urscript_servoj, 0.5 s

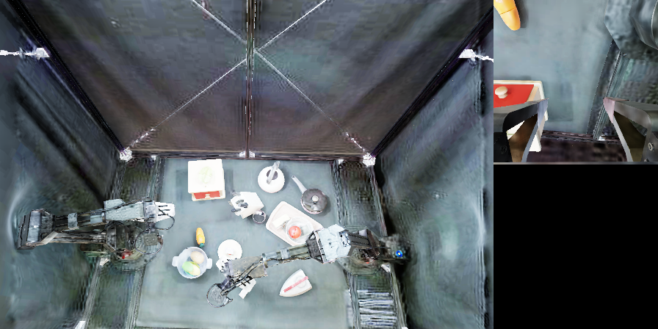R joints 13 35 -25 0 80 -39, -112 27 82, 1 -3 -100, -61 -80 1, 52. L joints 14 -40 46 15 82 94, 98 326 178, 27 1 -96, -12 99 -3, 60. Camera -233 6 1242, 45 0 -89, 2 -100 1
servoj([0.2190, 0.6106, -0.4291, -0.0070, 1.3952, -0.6883]) # right
rq_move(36) # right
servoj([0.2423, -0.7042, 0.7946, 0.2649, 1.4280, 1.6382]) # left
rq_move(3) # left

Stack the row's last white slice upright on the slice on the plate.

servoj([0.3463, 0.5823, -0.3192, -0.0059, 1.2894, -0.5689]) # right
rq_move(35) # right
rq_move(1) # left
